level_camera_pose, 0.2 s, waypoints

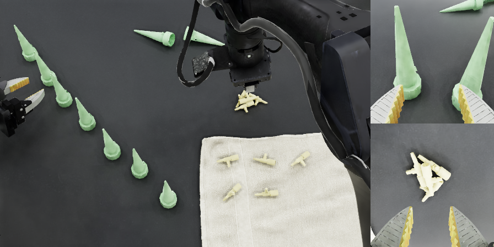R 108 633 436, 17 98 8, -11 -6 99, 26. L -317 663 444, 62 28 74, 77 -3 -63, 41. Camera 716, -1 88 48, 100 2 0
R527658359517598508489494599026 L421666361562528574577497437041

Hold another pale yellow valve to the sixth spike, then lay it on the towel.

R526663358519598505478500598027 L419663363564525573575499434042
